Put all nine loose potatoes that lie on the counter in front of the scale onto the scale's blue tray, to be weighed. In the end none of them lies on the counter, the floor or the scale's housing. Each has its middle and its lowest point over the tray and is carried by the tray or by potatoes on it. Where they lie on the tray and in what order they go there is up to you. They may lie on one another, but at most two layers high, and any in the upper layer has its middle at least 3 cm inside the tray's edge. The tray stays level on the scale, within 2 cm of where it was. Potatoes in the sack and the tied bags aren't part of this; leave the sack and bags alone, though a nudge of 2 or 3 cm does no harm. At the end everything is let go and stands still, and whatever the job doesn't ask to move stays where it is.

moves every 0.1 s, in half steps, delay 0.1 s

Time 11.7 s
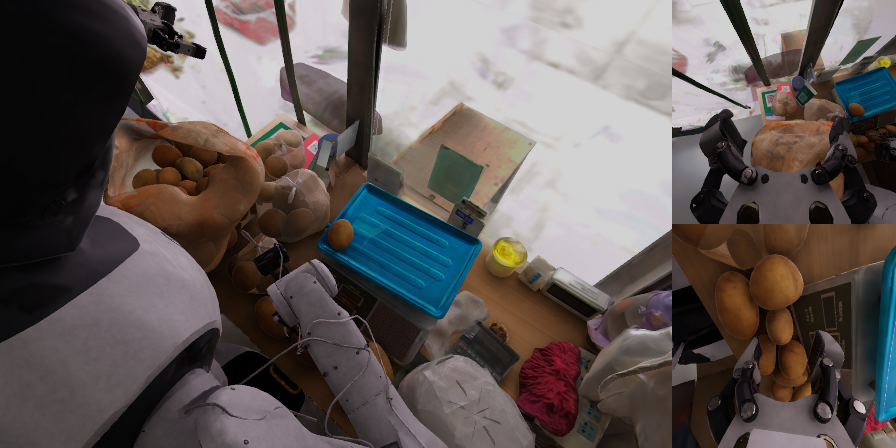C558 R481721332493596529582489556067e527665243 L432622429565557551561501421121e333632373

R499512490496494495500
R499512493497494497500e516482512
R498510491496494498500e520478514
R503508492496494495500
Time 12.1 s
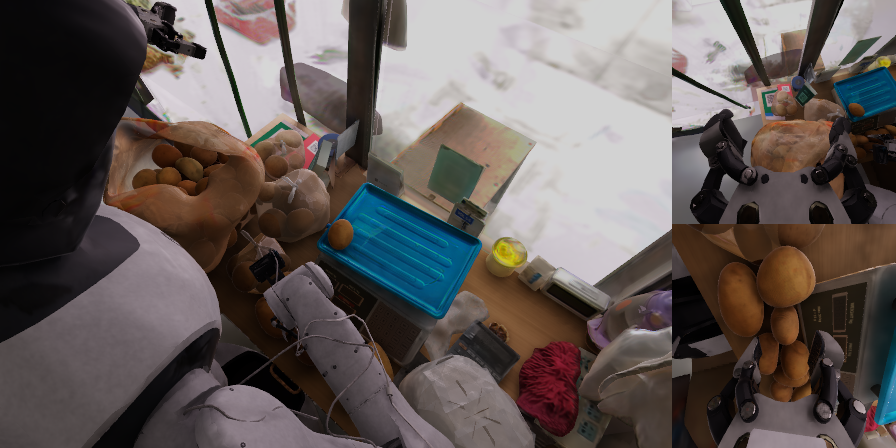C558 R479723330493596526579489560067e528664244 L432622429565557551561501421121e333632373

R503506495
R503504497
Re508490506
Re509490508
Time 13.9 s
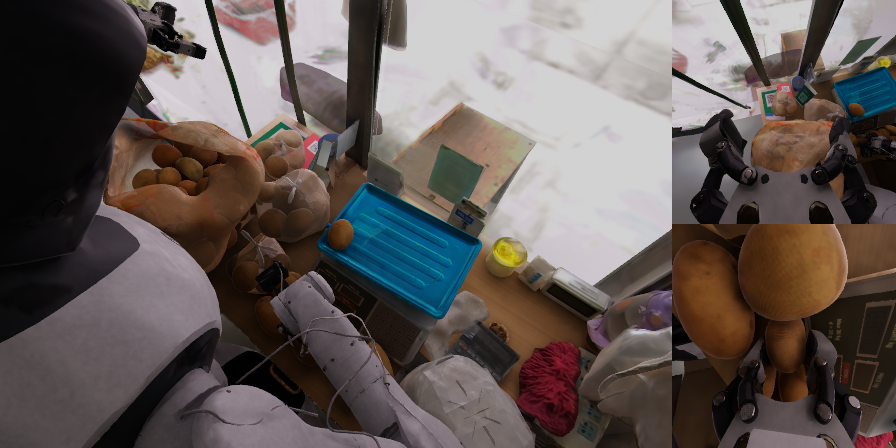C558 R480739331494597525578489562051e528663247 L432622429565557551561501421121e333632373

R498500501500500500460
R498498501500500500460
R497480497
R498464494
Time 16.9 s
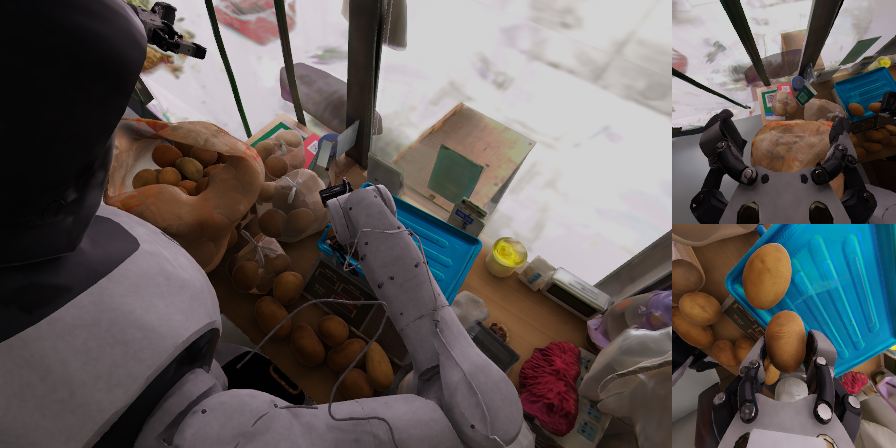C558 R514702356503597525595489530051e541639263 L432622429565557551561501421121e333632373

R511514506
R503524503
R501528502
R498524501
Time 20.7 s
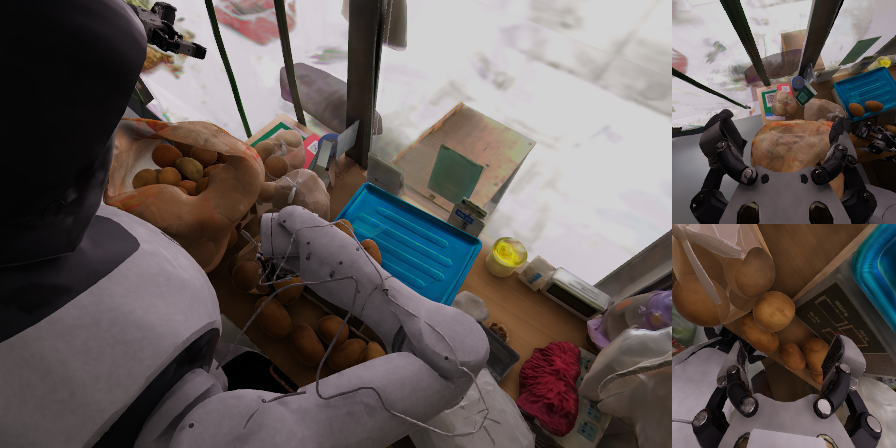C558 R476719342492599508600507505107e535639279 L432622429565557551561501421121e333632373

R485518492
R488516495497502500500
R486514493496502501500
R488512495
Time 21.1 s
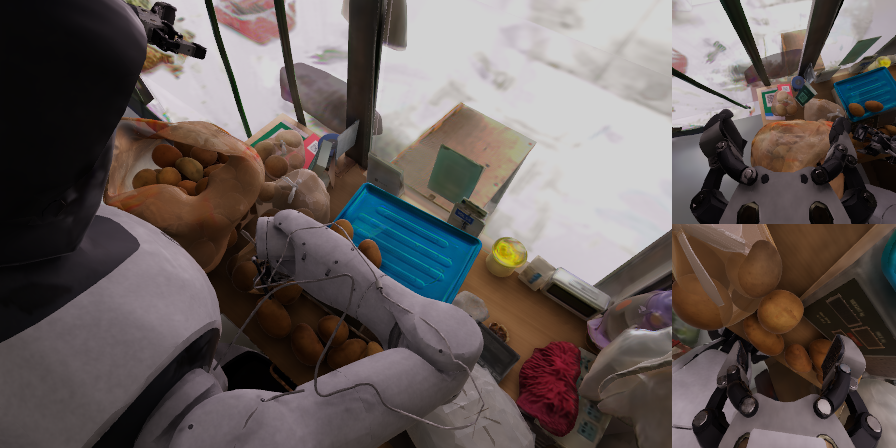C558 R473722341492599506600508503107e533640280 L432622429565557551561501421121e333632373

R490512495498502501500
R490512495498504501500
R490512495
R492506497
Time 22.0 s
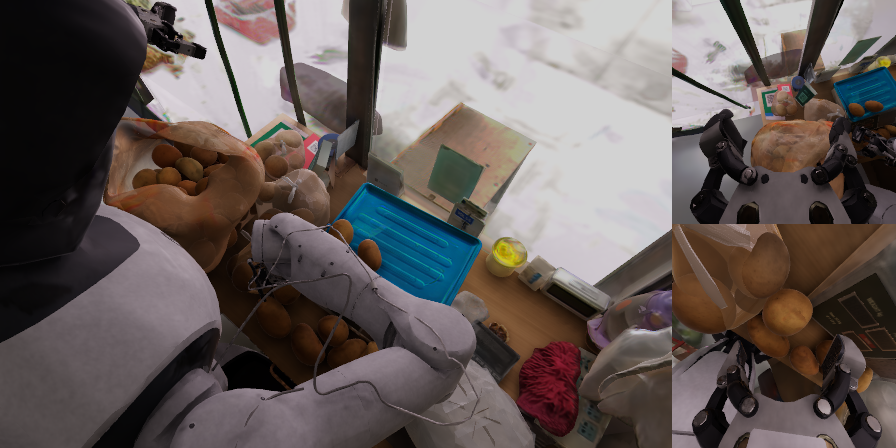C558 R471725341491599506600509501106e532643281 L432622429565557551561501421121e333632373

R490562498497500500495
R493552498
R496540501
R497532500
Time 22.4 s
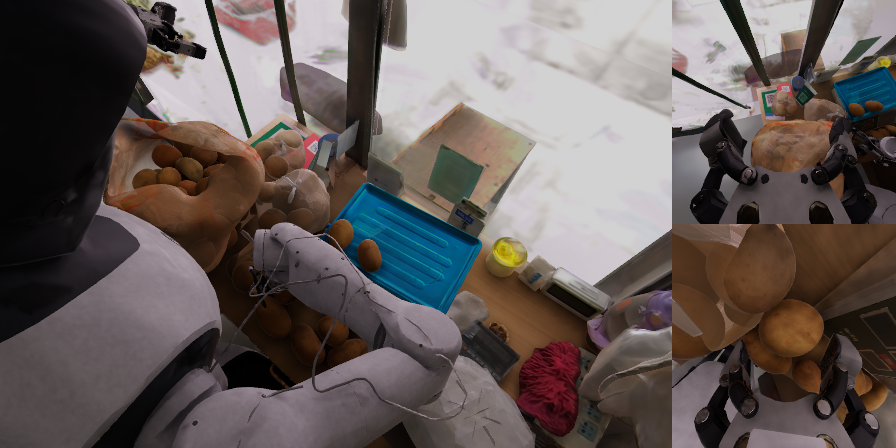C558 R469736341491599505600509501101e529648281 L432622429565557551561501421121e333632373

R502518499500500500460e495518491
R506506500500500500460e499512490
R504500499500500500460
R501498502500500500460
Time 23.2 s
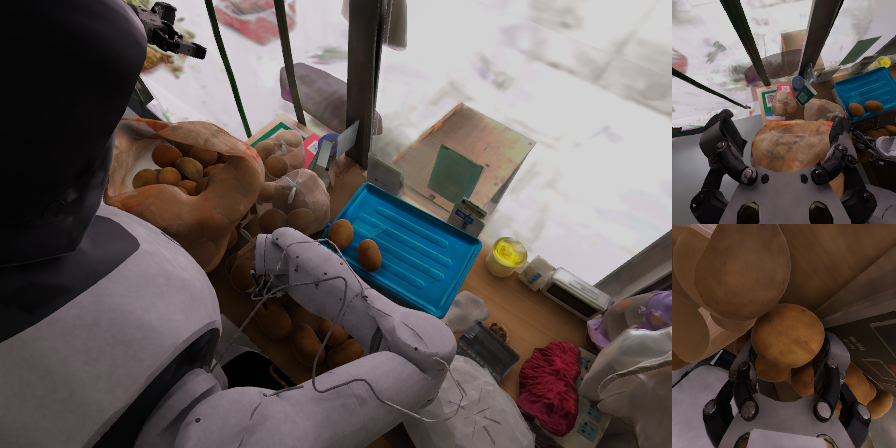C558 R470738340491600504600509501079e528649281 L432622429565557551561501421121e333632373

R505416503501502502490
R507396505501504502490
R507396508504506502490
R508406506504506502490
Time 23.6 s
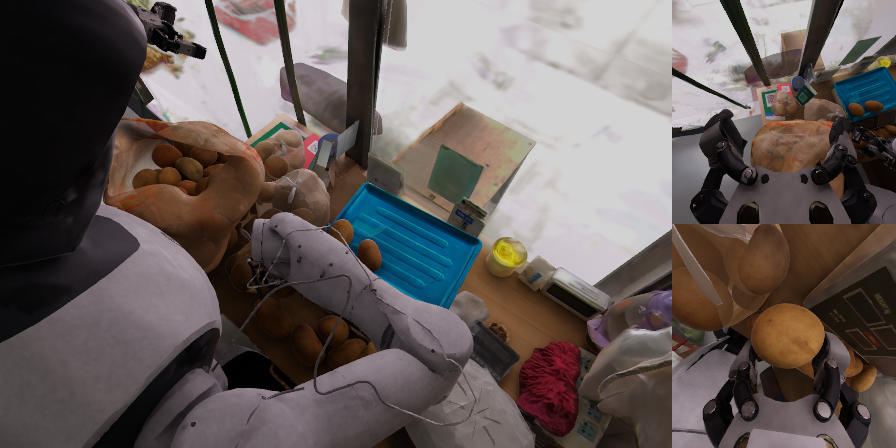C558 R471720340490599504599510499079e532642281 L432622429565557551561501421121e333632373

R505446503
R504480507
hold
hold
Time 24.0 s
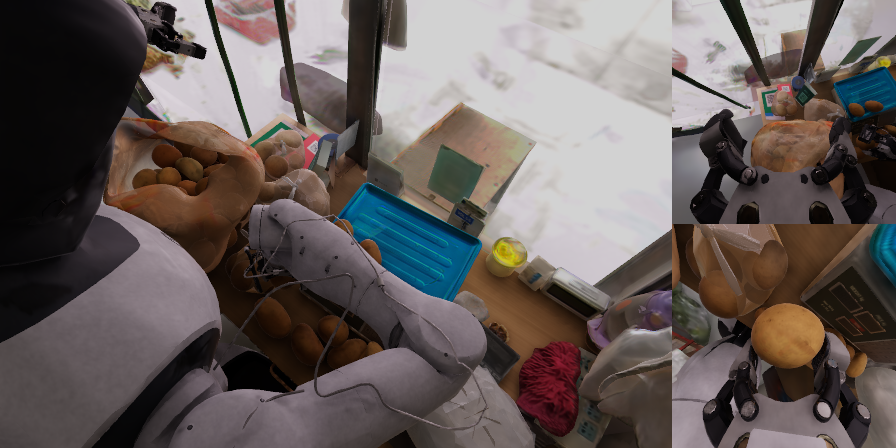C558 R471713340490599505599511498079e534638280 L432622429565557551561501421121e333632373

R510468502498508504490
R518440503499514508490
R549422510502518511490
R570422510499522514490e536448450
R581442514499522511490e531448454
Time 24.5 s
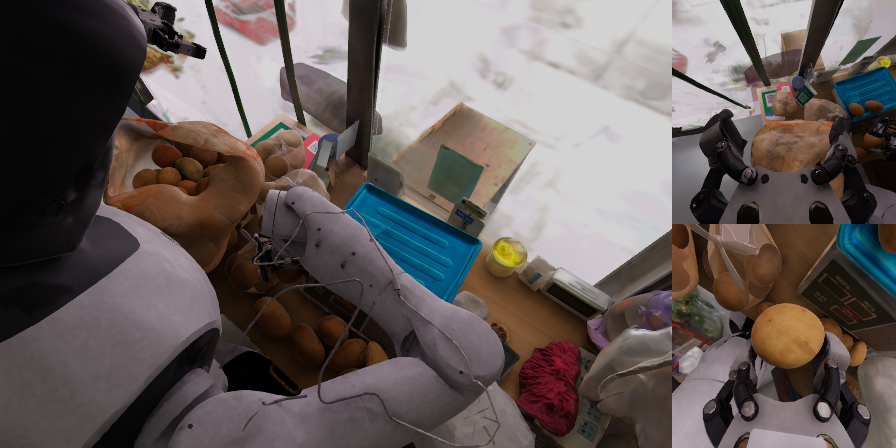C558 R478700339481598503597519486079e538633274 L432622429565557551561501421121e333632373

R582462518501518504490
R574474512500516506490
R573478510500516506490
R577484512500518506490e512472471
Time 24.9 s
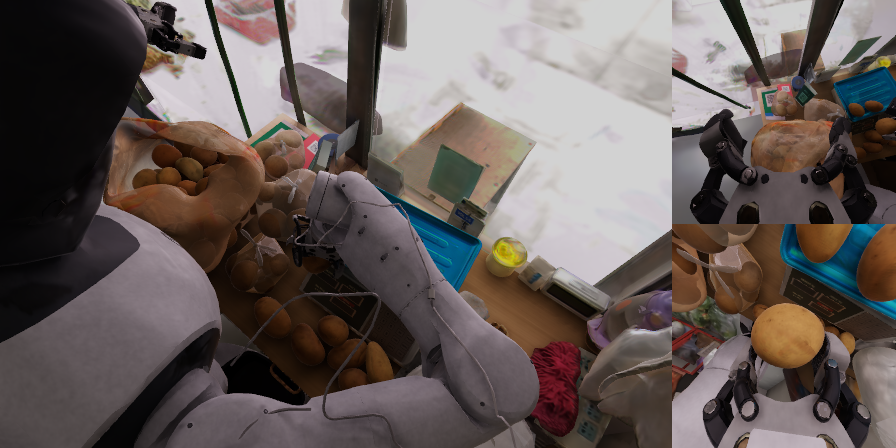C558 R493695342477597506594523475079e543626266 L432622429565557551561501421121e333632373

R576488510498518504490e510468475
R582492511498518501490
R579496511498516501490
R576498508498516504490
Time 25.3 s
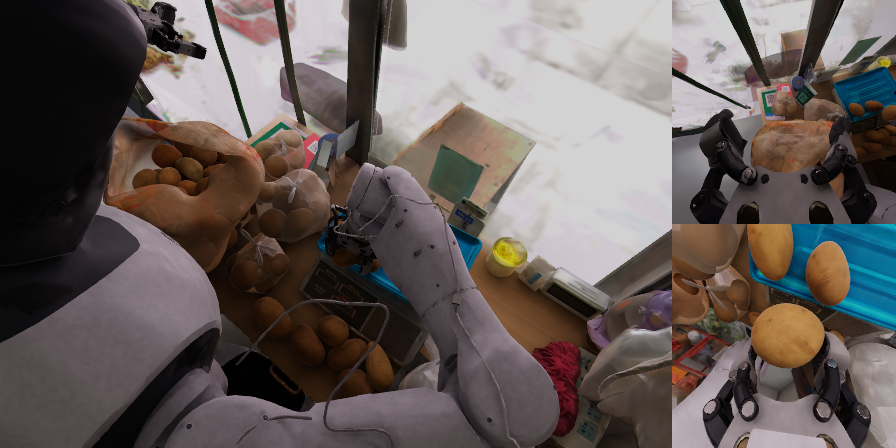C558 R508693344475597507590526464079e544623262 L432622429565557551561501421121e333632373

R576498508497516503490
R577500509498518501490e502478493
R576500510500516500490e502476496
R579506508499516498490
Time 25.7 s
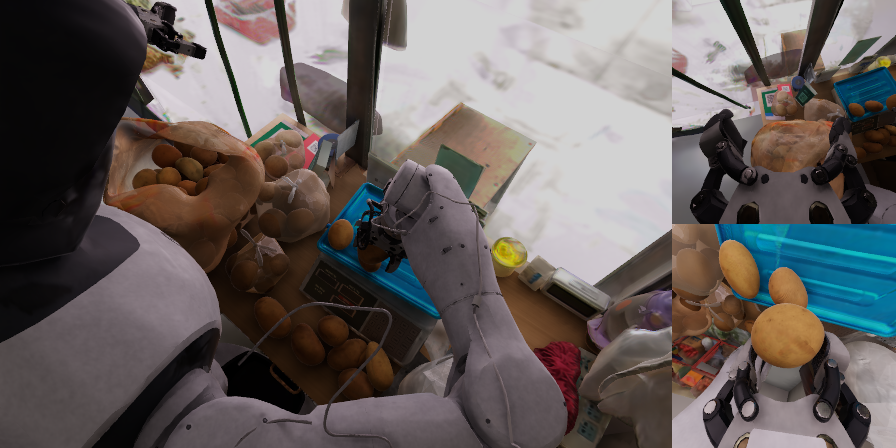C558 R523694346475596509585527455079e545621260 L432622429565557551561501421121e333632373

R577512509499518498490
R572516509499516498490
R543538507499514498490
R517552507499512498490
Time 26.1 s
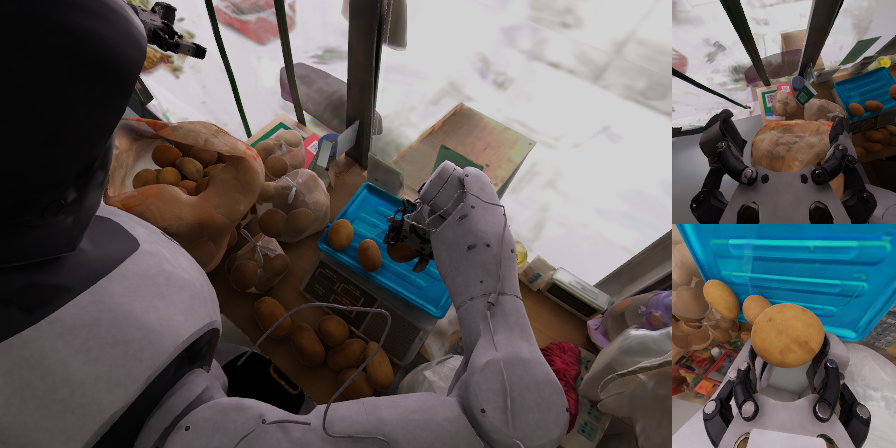C558 R536696348477597511580526446079e545621260 L432622429565557551561501421121e333632373

R503552503499510498490
R501534502500508500490
R498526501
R495524504e498500510
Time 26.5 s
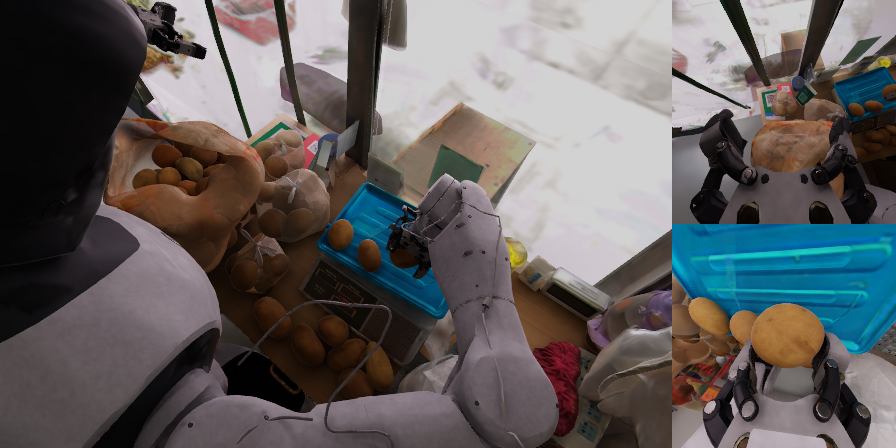C558 R538705348478597512577525441079e544624261 L432622429565557551561501421121e333632373

R495522504e498500510
R497518503
R500512503
R497514503
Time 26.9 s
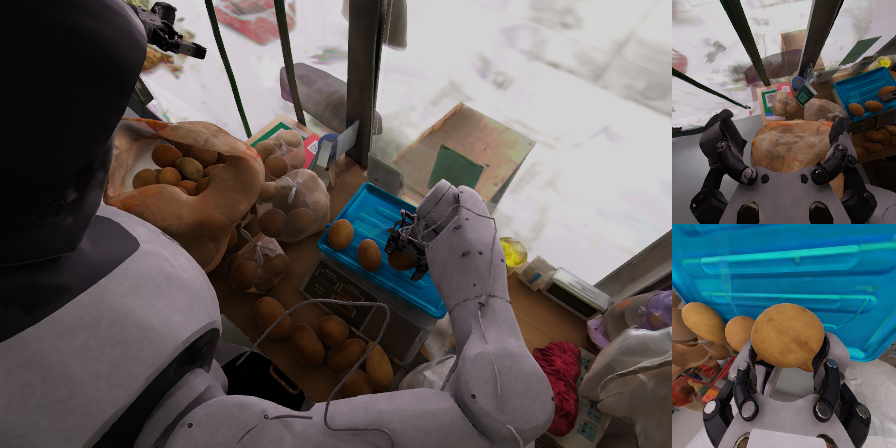C558 R537709349478597513576525441079e544625262 L432622429565557551561501421121e333632373

R497514503
R497516503
R498512501
R498506501500500500516
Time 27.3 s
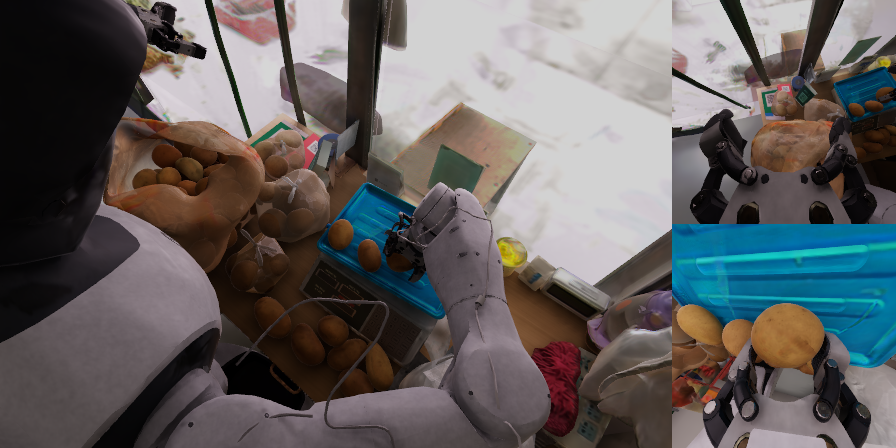C558 R536711349478597513576525441079e544626263 L432622429565557551561501421121e333632373

R498504501500500500516
R500502503500498500514
R500502500
hold
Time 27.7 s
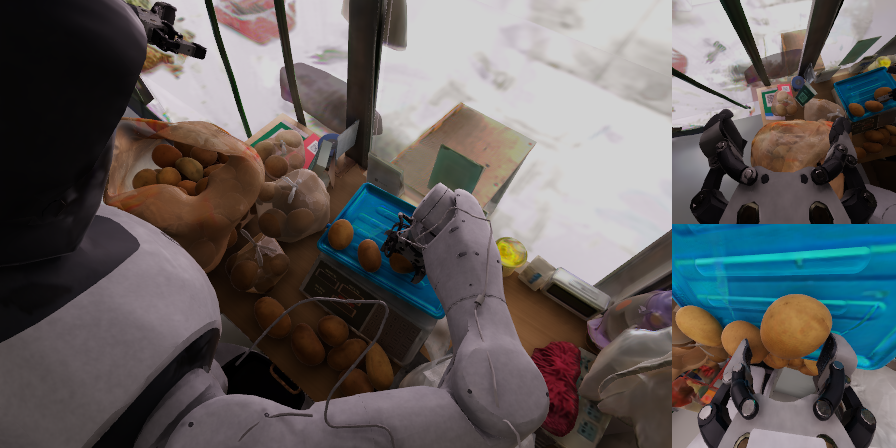C558 R536711350478597513577526441093e544626263 L432622429565557551561501421121e333632373

hold
hold
R505478496
R509452492
R488444489505488496500
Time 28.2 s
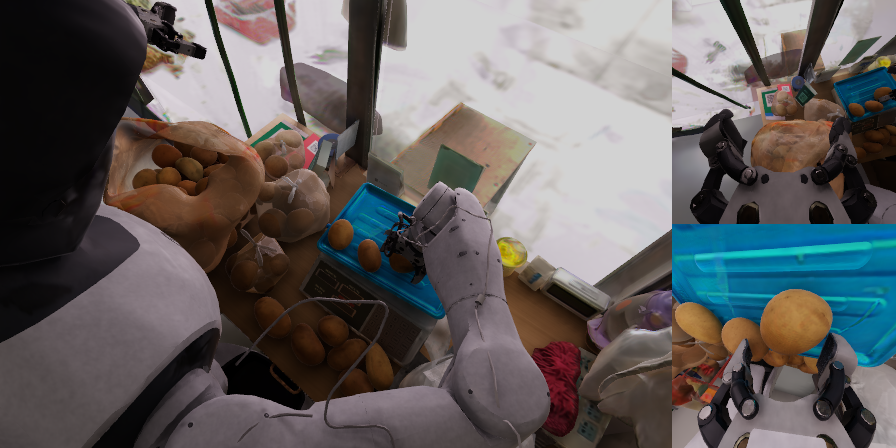C558 R536708348477597511577525441093e544625262 L432622429565557551561501421121e333632373

R463450485510476494500
R437474480510470494500
R433494479509472495500
R442504482507478496500
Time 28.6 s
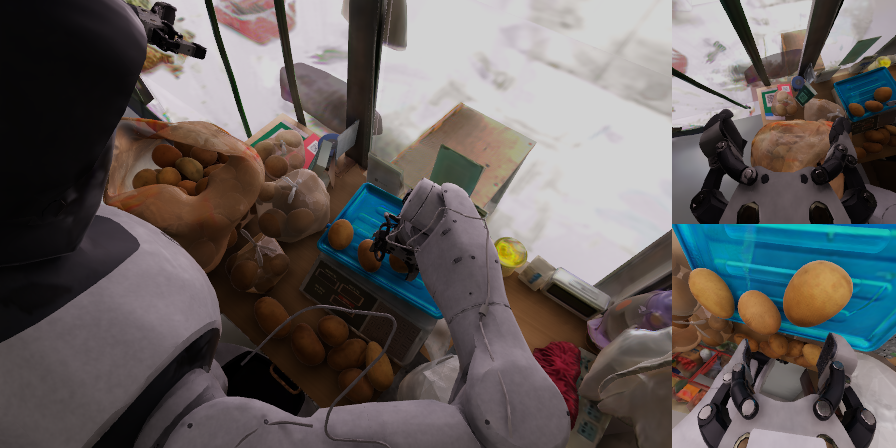C558 R526702345479597514587525458093e545622257 L432622429565557551561501421121e333632373

R443506481507478496500
R436510479506476495500
R439510479505478496500
R440510481507476496511
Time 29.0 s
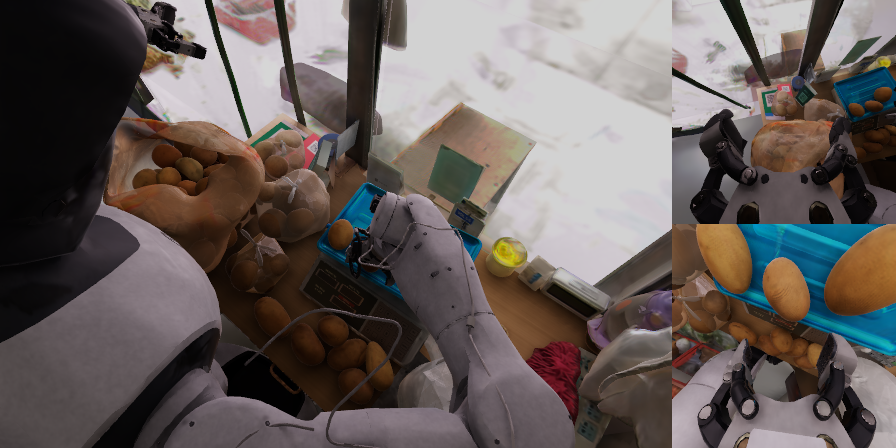C558 R515703342480597515593523471093e546622255 L432622429565557551561501421121e333632373

R437512480509474495511
R439510479506478498507e499518496
R439510479506478498500e497520497
R435510480507476496500
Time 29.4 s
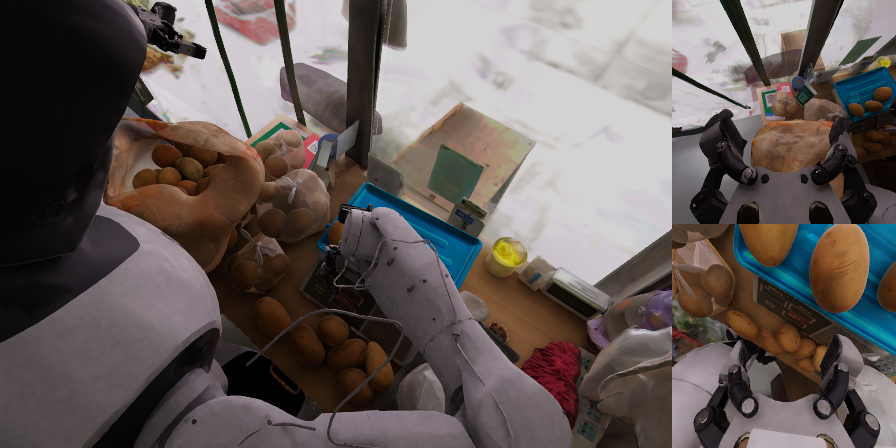C558 R502705338481597517597521490104e545624254 L432622429565557551561501421121e333632373

R439510482507478496500
R439514482507476496500
R433516482507474496500
R437516480506476498500
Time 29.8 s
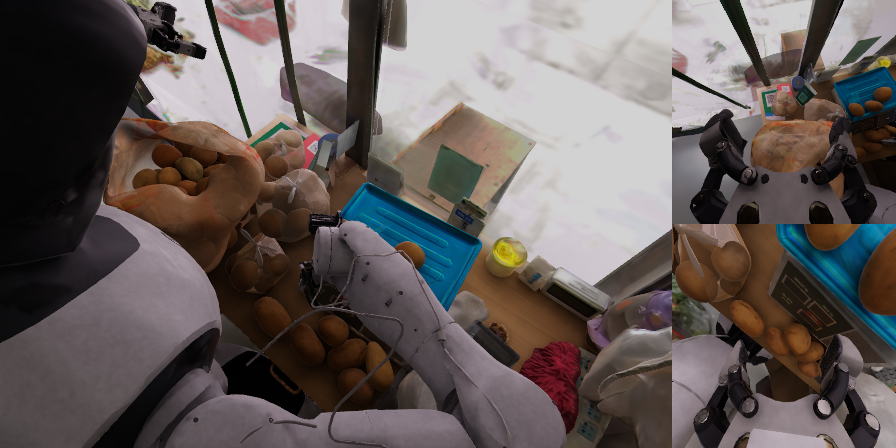C558 R492707335482596519598518505104e545626255 L432622429565557551561501421121e333632373

R439518482505476496500
R436522482506474495500
R439522482506478498500e492524521
R442528482506478498500e492528521
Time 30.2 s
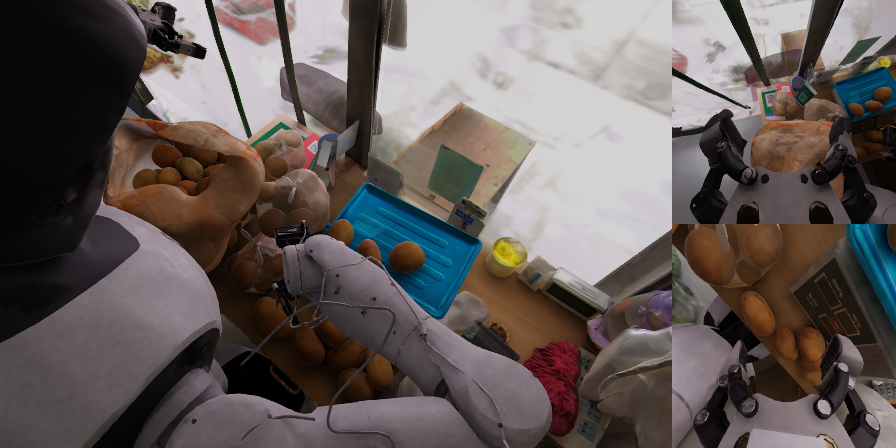C558 R478711331481596520596513525104e544629261 L432622429565557551561501421121e333632373

R439534482507474496500
R442532482506476498500
R451540484505478496500
R460542490506478498500
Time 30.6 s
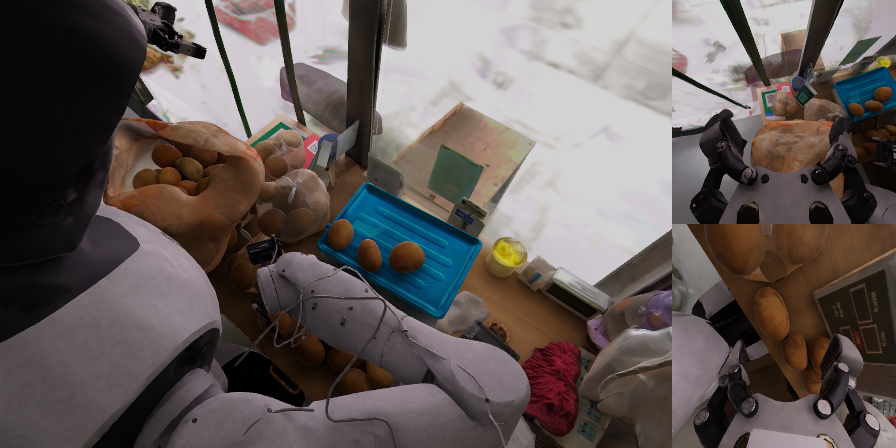C558 R468718329481596523591508540104e541633266 L432622429565557551561501421121e333632373

R463542488503480497500
R475532493503486497500
R483528496503488497500
R492526499503490497500
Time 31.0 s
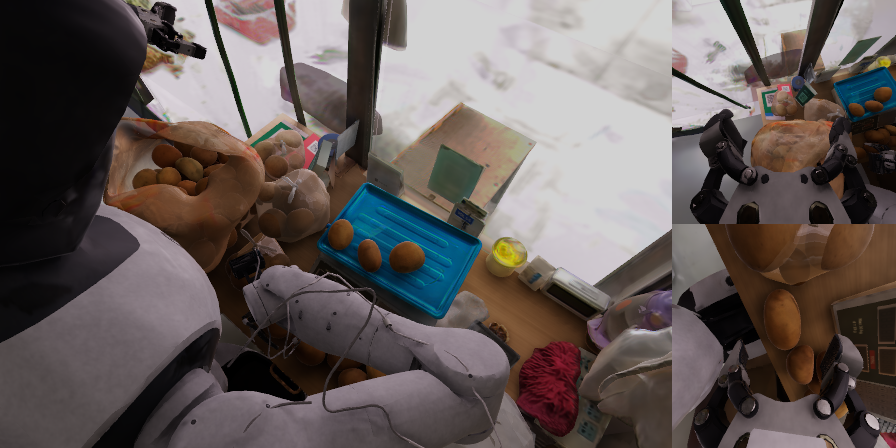C558 R462724327481595523586505551104e539637270 L432622429565557551561501421121e333632373

R493524498502492499500e494518500
R493518498502494499500e496516498
R494516500501496502500
R496514501503494500500
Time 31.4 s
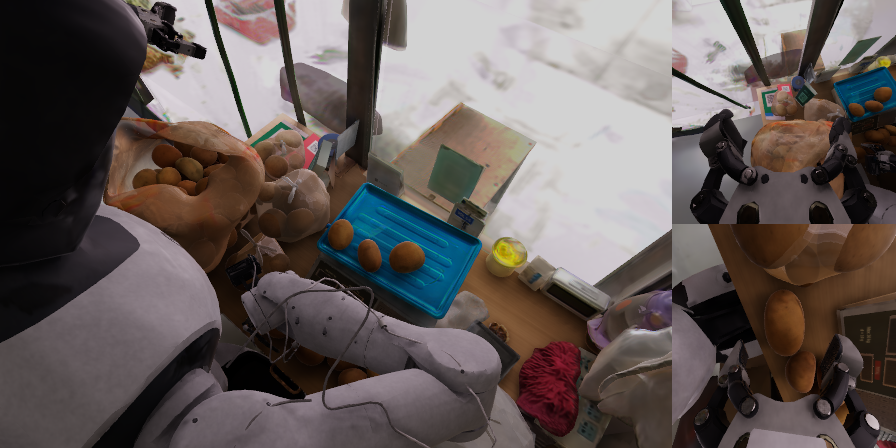C558 R461728327480595524583504555104e538639271 L432622429565557551561501421121e333632373

R497516500
R494514500500494500500
R494510500
R497506500
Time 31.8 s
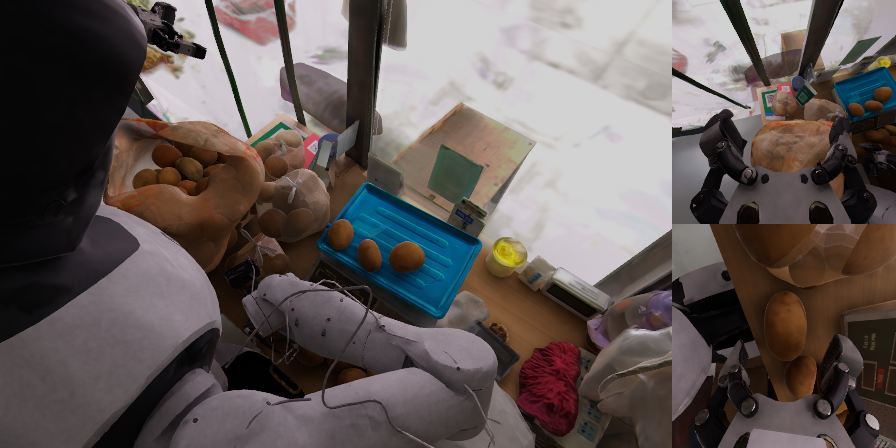C558 R460731327480595523581503558104e538640271 L432622429565557551561501421121e333632373

hold
hold
hold
R497526505
R494550508
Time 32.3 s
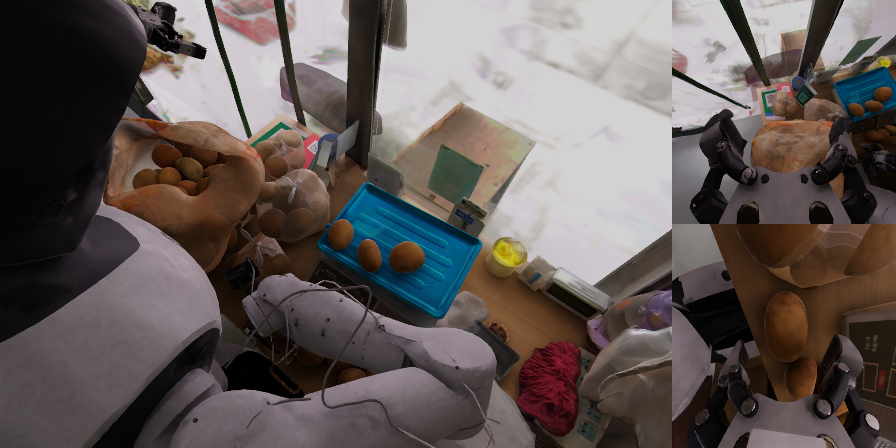C558 R460732328480595524581503558104e537640271 L432622429565557551561501421121e333632373

R493556504
R493548504
R495536504
R497528503
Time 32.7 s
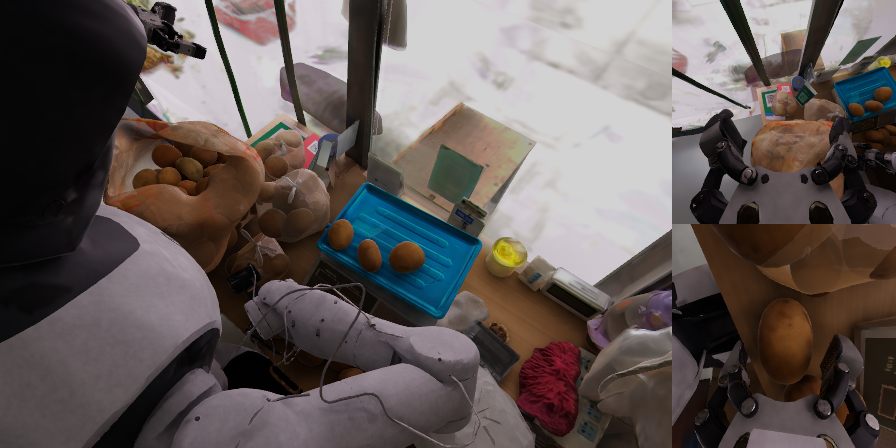C558 R459742329480595523581503558104e534645273 L432622429565557551561501421121e333632373

R498514501500500500460
R499504498500500500460
R500500500502500499460
R500500500500500500460
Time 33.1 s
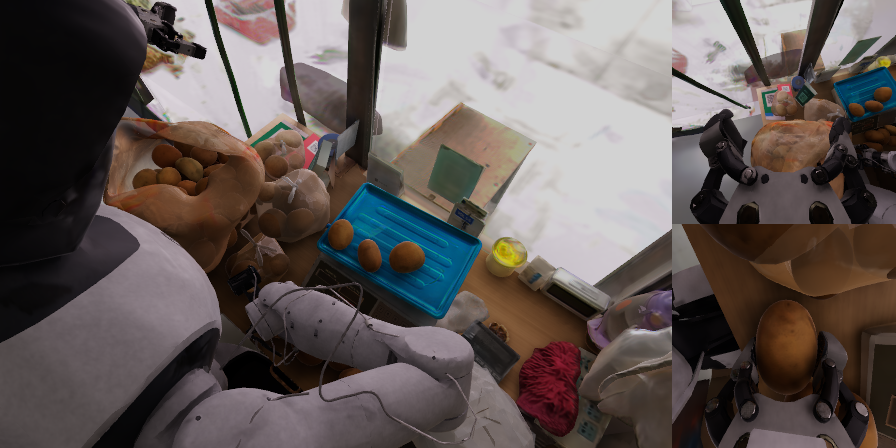C558 R459744329480595524581503558072e534647274 L432622429565557551561501421121e333632373

R500500500500500500460
R500500500500500500460
R500500500500500500460
R503480497
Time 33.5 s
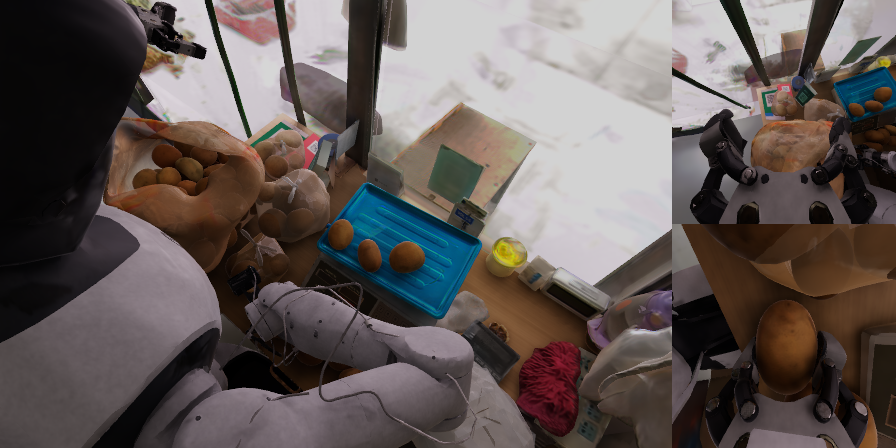C558 R459744329480595524581503558071e534646273 L432622429565557551561501421121e333632373

R503460495
R509432498502506499490e518480478
R511414501502514499490e519478476
R528422507502516499490
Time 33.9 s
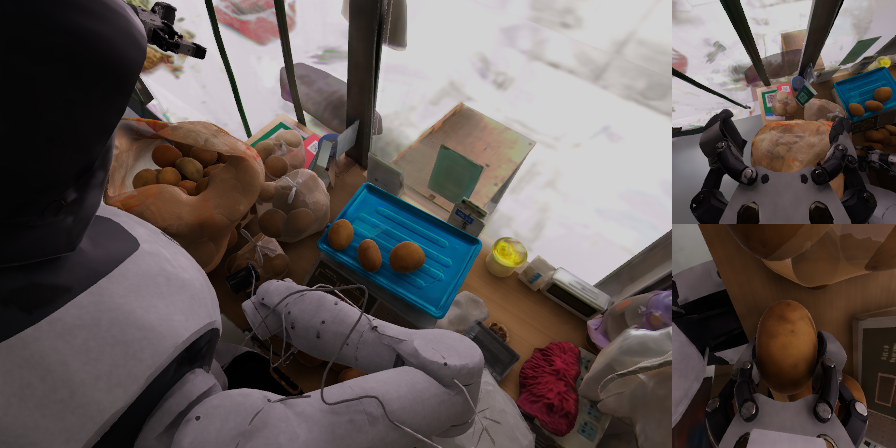C558 R460733327482596523584503554071e536643271 L432622429565557551561501421121e333632373

R545440509502512499490
R536468511503508497490
R514486507
R500496503
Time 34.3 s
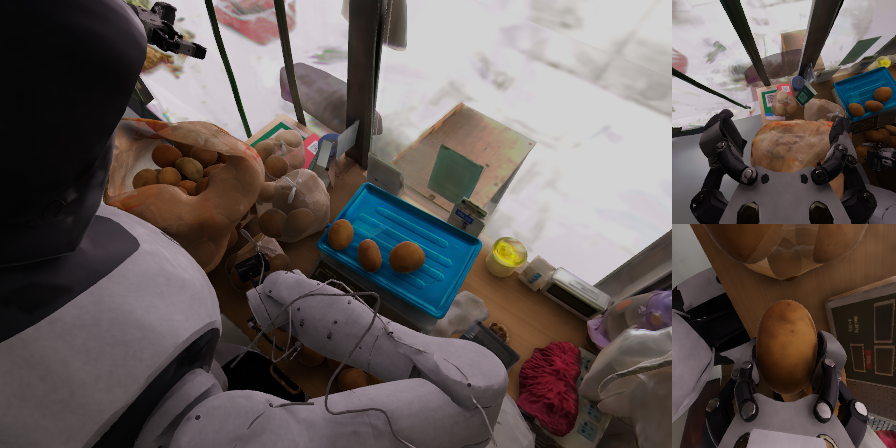C558 R466726328484596524587502549071e539639267 L432622429565557551561501421121e333632373

R501496504
R501496504
R501496504
R501498504
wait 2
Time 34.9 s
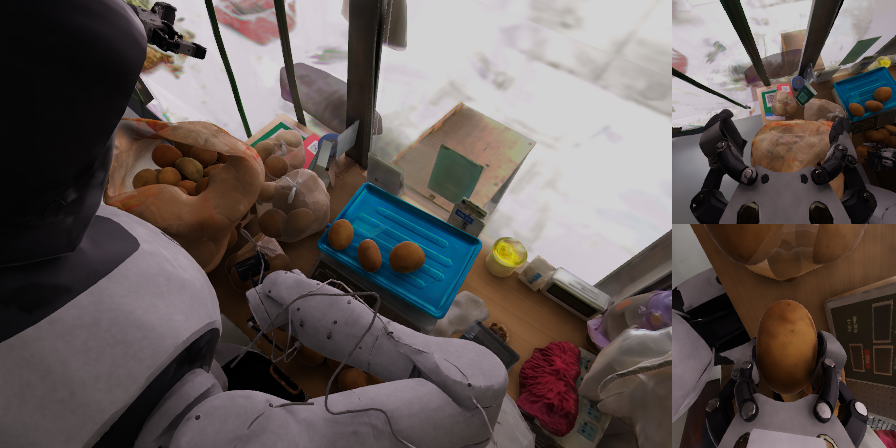C558 R466726328484596525587502549071e540638266 L432622429565557551561501421121e333632373

hold
R521474503500508500490
R542448506499514498490
R572432512500520497490
R588432513502522496490
R588448513502520496490
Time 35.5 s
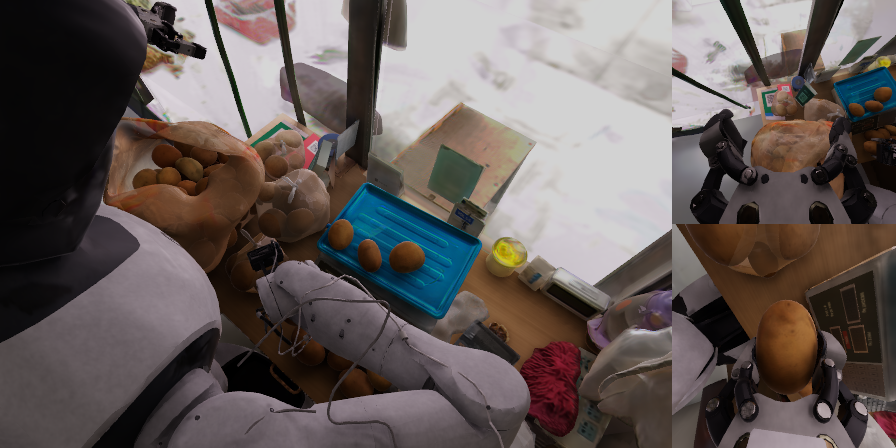C558 R478715330489596526592500538071e543632260 L432622429565557551561501421121e333632373

R576462510500518497490
R570470507499516498490
R548480506502510499490e503496468
R549482507502512499490e502500469
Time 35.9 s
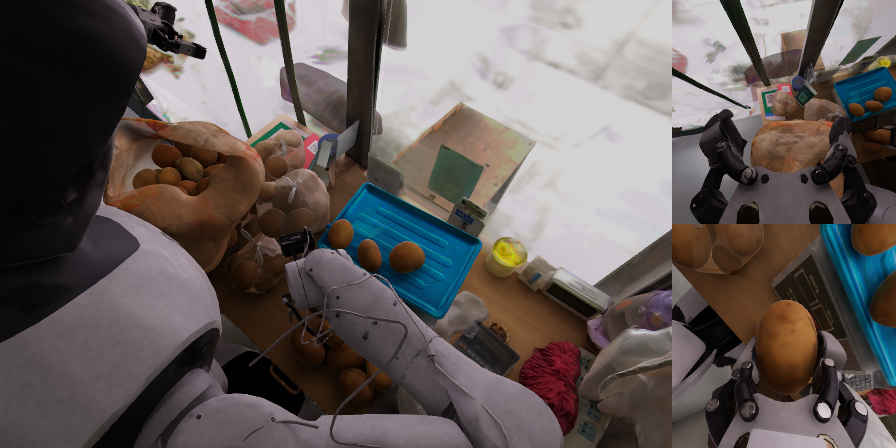C558 R491709331493596527595499530071e545628252 L432622429565557551561501421121e333632373

R558484505499514498490
R573482507499516498490
R551486506499510498490
R552488505499512498490
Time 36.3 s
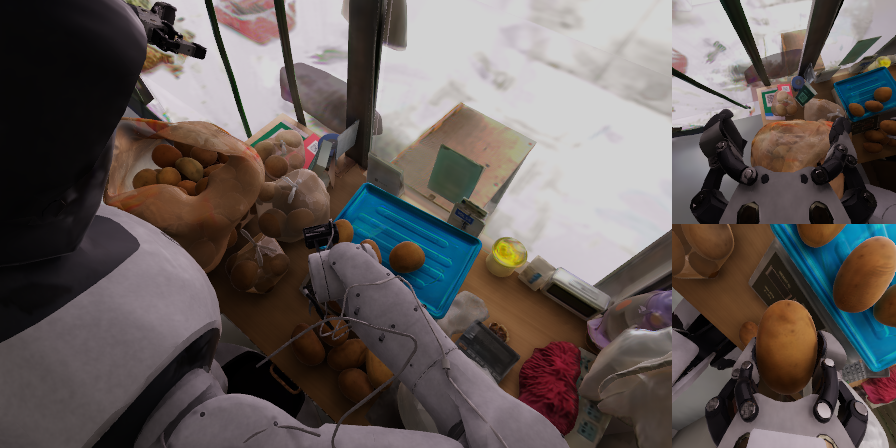C558 R502705333496596527598498522071e545626246 L432622429565557551561501421121e333632373

R561488505499514498490
R577484509500518497490
R551490506502510499490
R551492506500510500490
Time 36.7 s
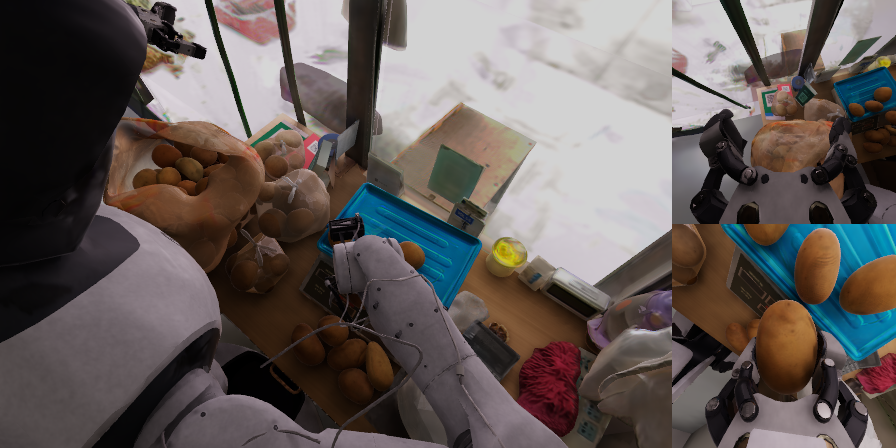C558 R515703334500596527599497512071e546624243 L432622429565557551561501421121e333632373

R562490507499514498490
R580486509500518497490
R551490506500510497490
R552494505499510498490
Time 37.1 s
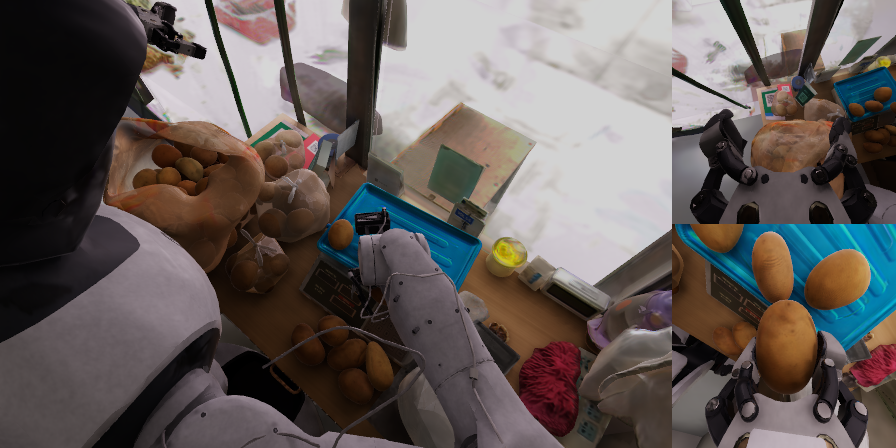C558 R527701336503596527600495504071e546623241 L432622429565557551561501421121e333632373

R562494507499514498490
R577490509500518497490e499506496
R551494506500510500490e500508497
R549502505500510500490
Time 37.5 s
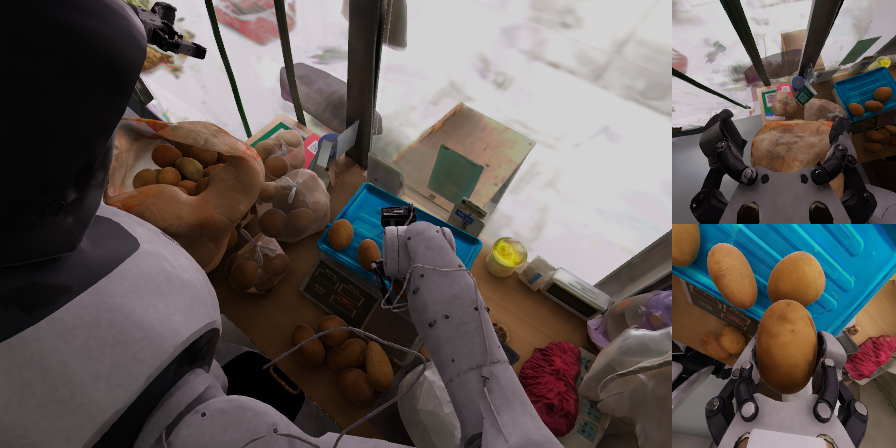C558 R538699337507596526600494496071e546623241 L432622429565557551561501421121e333632373

R561506505499514498490
R575504509499516498490
R548500506500510500490
R532522506502512499490
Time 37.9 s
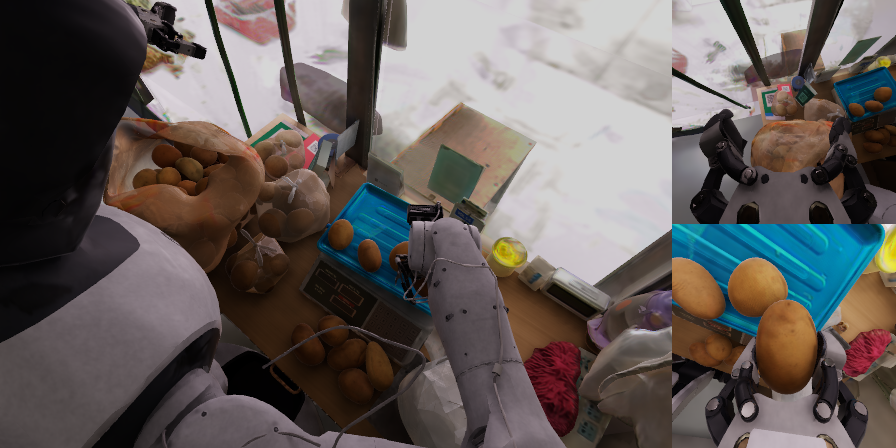C558 R550700338510596524599493488071e546624241 L432622429565557551561501421121e333632373

R525542507500512497490
R524552503497512500490
R511538501497506500490
R506530500
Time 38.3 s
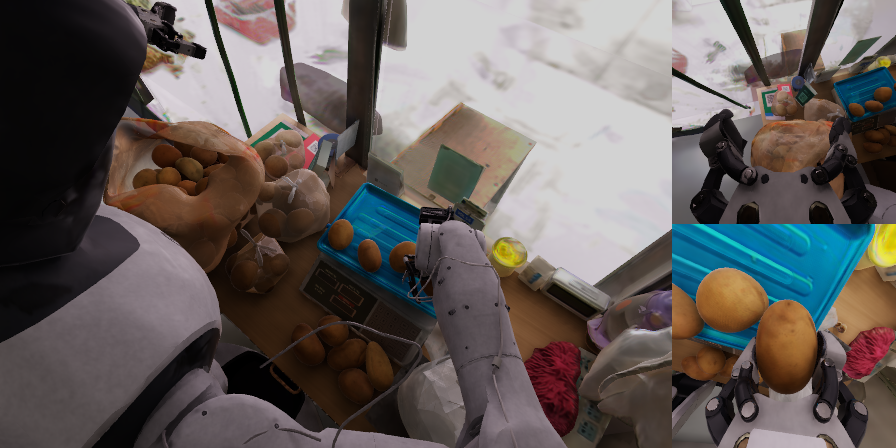C558 R556706340513596524598492480071e546626244 L432622429565557551561501421121e333632373

R500530500
R500532497
R499528498
R500520500498502501490
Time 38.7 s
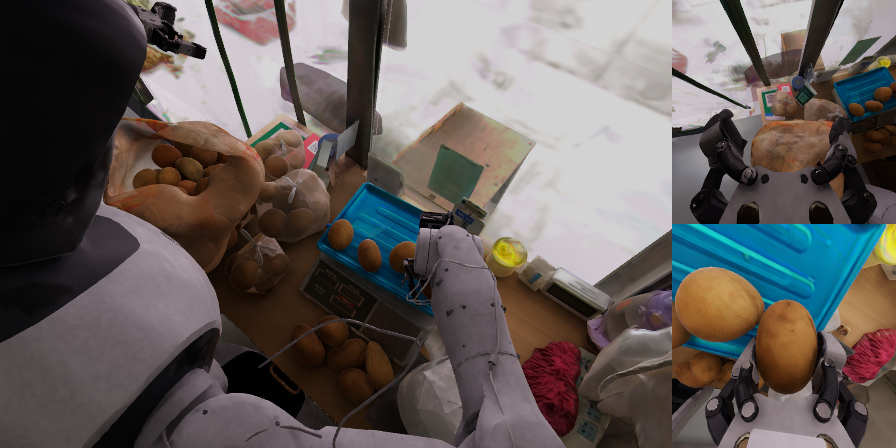C558 R556711340513596524598492479071e545627245 L432622429565557551561501421121e333632373

R500518500
R500518500
R500520500
R499518498
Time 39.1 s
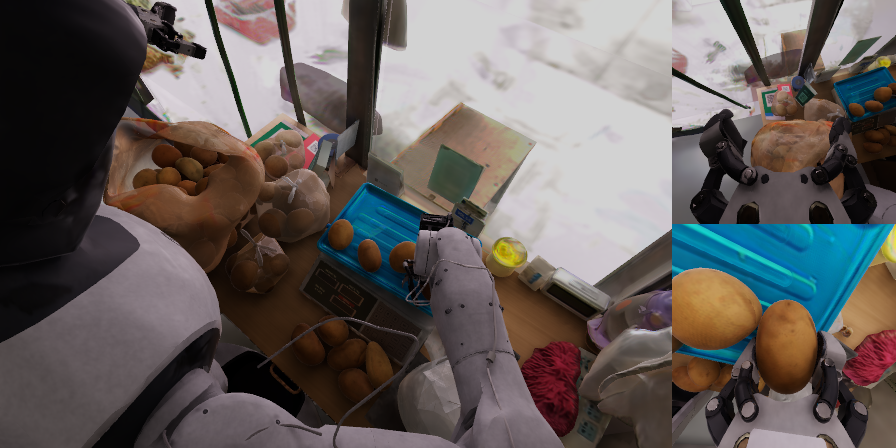C558 R557713340513596524597492479071e545628246 L432622429565557551561501421121e333632373

R499512498500500500516
R499508498500500500516
R499506498498500501514
R499506496
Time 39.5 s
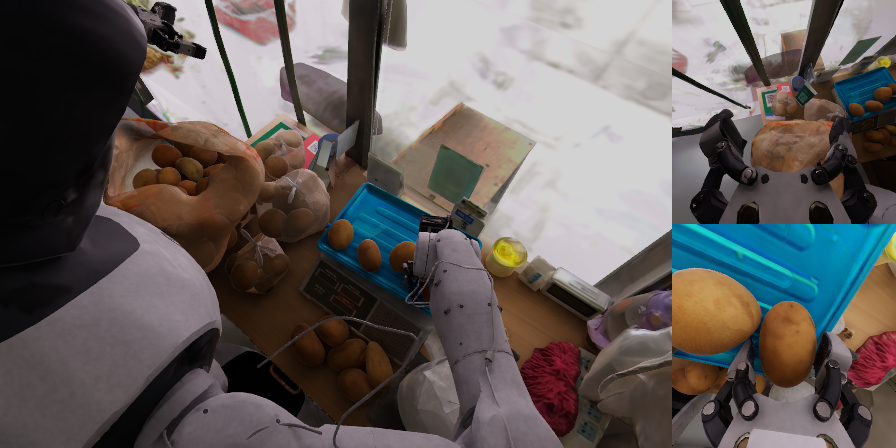C558 R557715341513596524597492479085e545629247 L432622429565557551561501421121e333632373

R497506497
R497506497
R497506497
R497504497
R497502497
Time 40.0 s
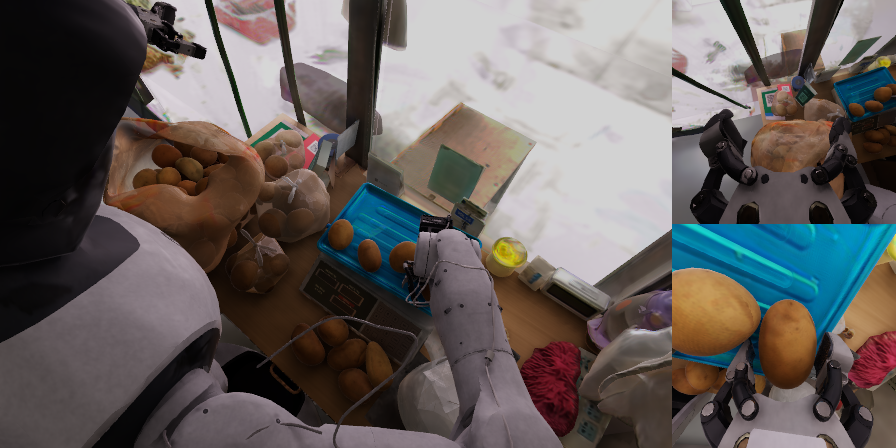C558 R557715341513596524597492479085e545629246 L432622429565557551561501421121e333632373

R499502498
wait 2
R497476497
R495450494
R488424486498504501500
R481412479497510503500
